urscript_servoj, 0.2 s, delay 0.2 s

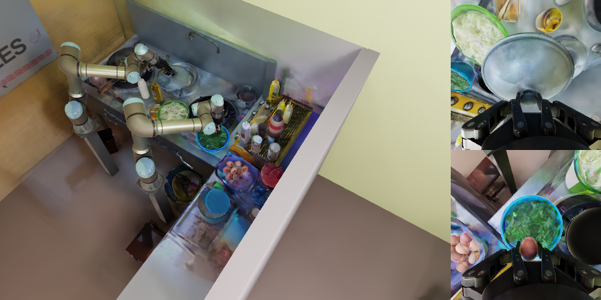R joints 58 -83 100 -107 -91 8, 514 -538 215, -1 0 -100, 63 77 0, 42. L joints 46 -76 88 -138 -84 -8, 630 -13 337, 48 -31 -82, 55 84 0, 41. Camera -435 -1386 1998, 41 34 -85, 64 -77 0
servoj([1.0087, -1.4532, 1.7392, -1.8592, -1.5818, 0.1353]) # right
rq_move(134) # right
servoj([0.8056, -1.3255, 1.5442, -2.4018, -1.4740, -0.1407]) # left
rq_move(136) # left

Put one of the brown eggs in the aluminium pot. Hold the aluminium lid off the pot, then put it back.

servoj([1.2238, -1.2941, 1.5773, -1.8634, -1.5772, 0.0503]) # right
rq_move(138) # right
servoj([0.8057, -1.3257, 1.5460, -2.4038, -1.4742, -0.1406]) # left
rq_move(253) # left
